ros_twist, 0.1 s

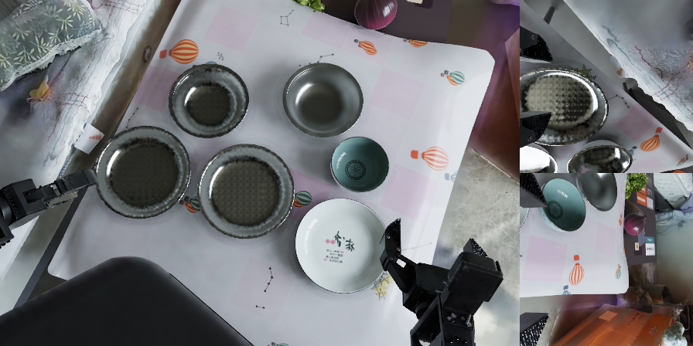R 383 -219 157, 83 13 -55, 15 -99 -1, 82. L 215 357 93, 57 -20 -79, 57 -60 56, 26. Camera 167 -12 902, 23 10 -97, 41 -91 0

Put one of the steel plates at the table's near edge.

right_twist: {linear: {x: 0.000, y: 0.000, z: 0.000}, angular: {x: 0.00, y: 0.00, z: 0.00}}
right_gripper: {position: 0.082}
left_twist: {linear: {x: -0.024, y: 0.010, z: -0.020}, angular: {x: -0.10, y: 0.04, z: 0.06}}
left_gripper: {position: 0.025}
